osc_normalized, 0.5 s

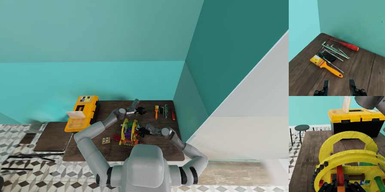R 330 76 227, 13 96 -25, 99 -14 0, 12. L 543 5 256, 40 -80 -44, -87 -48 9, 40. Camera -48 -1 1192, 64 1 -77, 0 -100 -1

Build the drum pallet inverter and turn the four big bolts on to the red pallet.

[0.003, 0.031, -0.002, 0.000, 0.000, 0.000, 1.00, 0.000, 0.000, 0.000, 0.000, 0.000, 0.000, -0.14]
